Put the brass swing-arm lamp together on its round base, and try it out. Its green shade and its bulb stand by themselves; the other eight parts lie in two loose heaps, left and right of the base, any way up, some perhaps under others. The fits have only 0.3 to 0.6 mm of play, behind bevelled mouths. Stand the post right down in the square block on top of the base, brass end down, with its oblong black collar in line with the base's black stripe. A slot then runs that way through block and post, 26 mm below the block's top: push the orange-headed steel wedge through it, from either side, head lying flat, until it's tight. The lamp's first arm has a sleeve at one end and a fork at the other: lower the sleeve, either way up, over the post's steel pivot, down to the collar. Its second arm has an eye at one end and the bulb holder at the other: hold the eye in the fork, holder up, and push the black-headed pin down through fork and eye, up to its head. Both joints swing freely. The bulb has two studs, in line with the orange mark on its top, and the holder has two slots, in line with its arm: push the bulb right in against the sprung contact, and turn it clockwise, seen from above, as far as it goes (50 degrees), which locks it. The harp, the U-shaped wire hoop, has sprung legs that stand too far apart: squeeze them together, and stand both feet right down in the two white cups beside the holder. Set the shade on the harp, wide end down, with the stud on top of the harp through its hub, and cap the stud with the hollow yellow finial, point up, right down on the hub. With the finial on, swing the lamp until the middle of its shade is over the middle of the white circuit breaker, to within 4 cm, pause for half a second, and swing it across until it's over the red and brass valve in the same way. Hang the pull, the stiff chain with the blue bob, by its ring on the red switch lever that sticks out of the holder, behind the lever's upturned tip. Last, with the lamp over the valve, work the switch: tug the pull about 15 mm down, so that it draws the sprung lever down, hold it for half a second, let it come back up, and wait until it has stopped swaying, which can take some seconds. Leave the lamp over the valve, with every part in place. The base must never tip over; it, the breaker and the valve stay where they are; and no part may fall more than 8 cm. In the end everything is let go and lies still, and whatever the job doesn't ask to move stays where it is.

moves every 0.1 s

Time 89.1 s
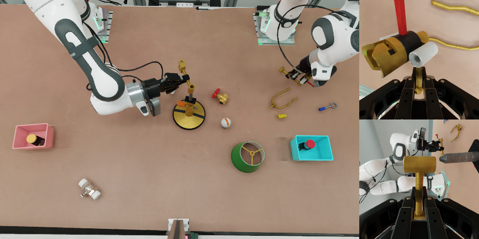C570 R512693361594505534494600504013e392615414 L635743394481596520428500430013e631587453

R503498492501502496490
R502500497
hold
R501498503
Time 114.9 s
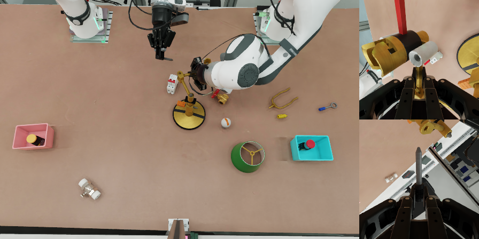C570 R485682377493543410576444467016e393588465 L514710377459577549521560423013e627609413

R537473490478486532490
R538475490478487532490
R538478491478489533490
R539481491479491533490
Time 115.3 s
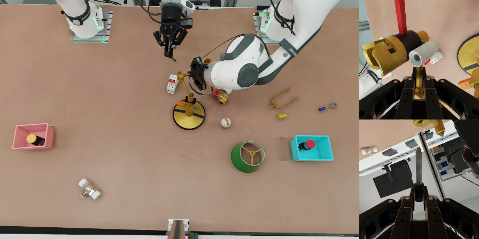C570 R493676375493522403594469487016e401592458 L513710377459577549521560423013e627609413

R538490492479493532490
R537498492480494530490
R529508493484496521490
R521515493489497513490
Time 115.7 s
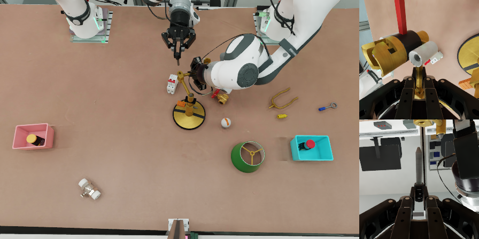C570 R501678374494506400600496494016e412599450 L513710377459577549521560423013e627609413

R515513494492498506490
R511507494494498503490
R510501495494497501490
R509498496495497500490
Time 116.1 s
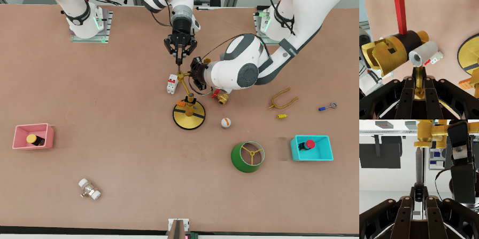C570 R502685374493504400600501493016e417604447 L513710377459577549521560423013e627609413

R509493497495497499490
R508493497495497499490
R508493497495497499490
R508493497495497499490
R508493497496497499490
R508493497496497499490
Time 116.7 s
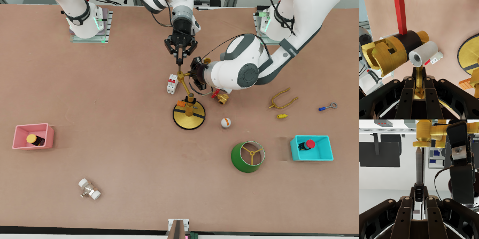C570 R503685373494502400600501494016e417604446 L513710377459577549521561423013e627609413

R507493497496497499490
R504494498497498498490
R502496500
R500497501
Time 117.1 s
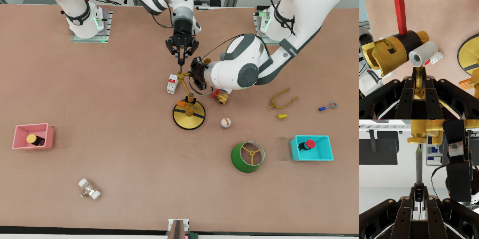C570 R504684373496500400600500496016e418605446 L514710377459577549521561423013e627609413

R500498501
hold
hold
hold
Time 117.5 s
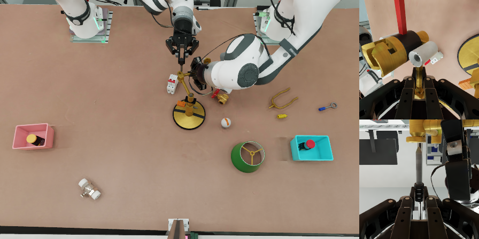C570 R504684373496499400600499496016e418605446 L514710377459577549521561423013e627609413

R498501499 L500500499
R497502499 L499499499
R496504498 L498499498
R495505498 L497498497
R495505499 L497498497
R496505500 L497498497
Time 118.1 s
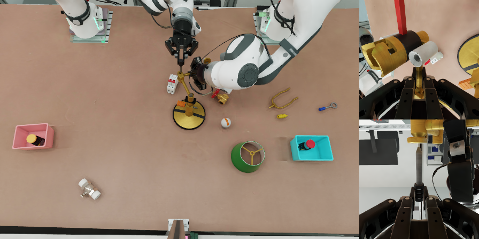C570 R504684372495499400600499495016e418605446 L514710377459577549521561423013e627609413

R497504501 L497498497
R497504501 L497498497
R497504501 L497498497
R497503501 L497498497
R497502501 L498498498
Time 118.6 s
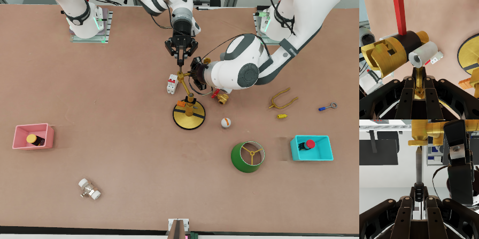C570 R503685372496499400600499496016e418605446 L513710377459577549521561423013e627609413

R498501500 L498499498
L498499498
hold
hold
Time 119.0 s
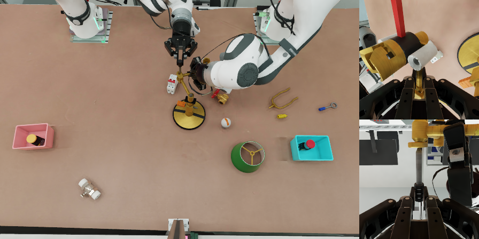C570 R503685372496499400600499496016e418605446 L513709376459577549521560423013e627609413

hold
hold
hold
hold
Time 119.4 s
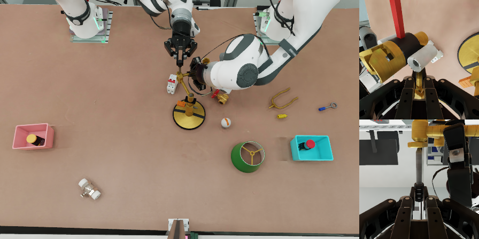C570 R503685372496499400600499496016e418605446 L513709376459577549521561423013e627609412

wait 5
R498499501502499500490 L500501499
R496499500502498500490 L499500499499500501490
R496500500 L498499498
R496500500 L497499497499500502490
R496499501 L497499497
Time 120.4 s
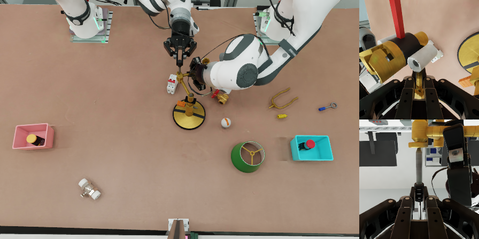C570 R502685372497501400600499497016e417604446 L513709376459577549521561423013e627609412

R497499500 L498499497
R498499500 L498499497
L498499498
L499499498
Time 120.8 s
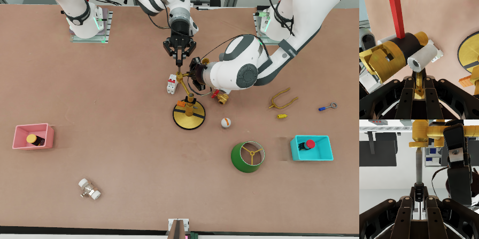C570 R502685372498501400600499498016e416603446 L512709376458577549521561423013e626609412

L499499498
hold
hold
hold
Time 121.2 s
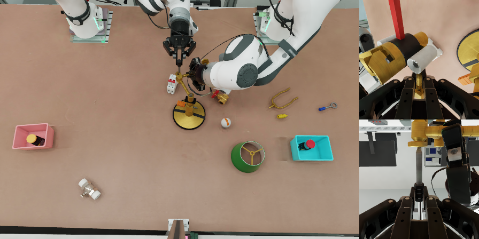C570 R502685372498501400600499498016e416603447 L512709375458577548520560422013e626609412

hold
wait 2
R497500498 L499499500501500502490
R495500497 L498499499
R495500497 L498499499
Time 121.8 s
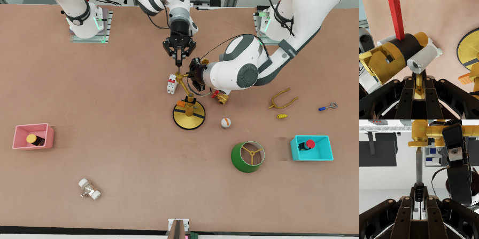C570 R502685372498501400600499498016e416603447 L512709375457577548519560422013e626610412

R496500498 L498499499
R498500499 L498499500
L498499500
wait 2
R499500500 L498499500
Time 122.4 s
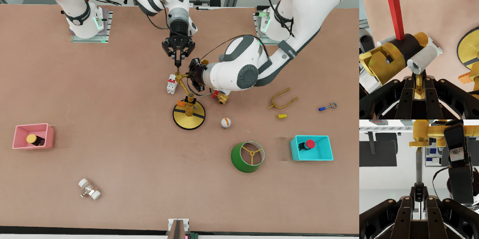C570 R501685372498501400600499498016e415603447 L511709375457576548519560422013e627610411

R497500499 L497498499501500502490
R498500499 L498498499
R498500499 L498498499
L499498500
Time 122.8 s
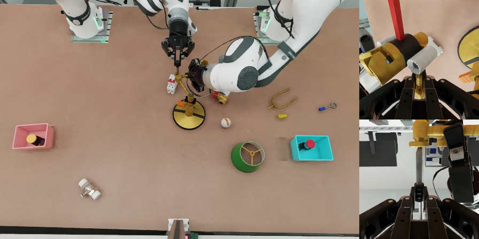C570 R501685372498501400600499498016e415602447 L511709374456575549518561423013e627611411

hold
hold
hold
hold
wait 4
